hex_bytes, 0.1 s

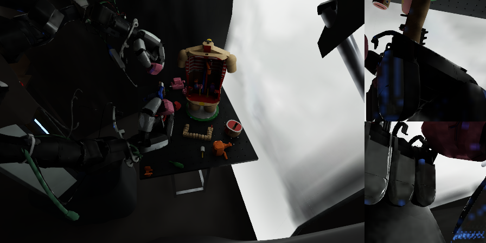R -60 375 380, 76 -60 26, -51 -79 -33, 41, tips 50 112 75, 54 47 80, 28 80 14, 41 79 -2, 54 79 -14. L -106 372 592, 62 4 -78, 64 55 54, 39, tips 39 -107 75, 38 -41 77, 23 -73 15, 37 -72 0, 52 -72 -12. Camera 630, -1 76 65, 100 2 0

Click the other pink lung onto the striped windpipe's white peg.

800800800800800800BDA8008008008008008008008008008008008008008008007E17B186A806742780C58800800800800800800800800800800800800800800800
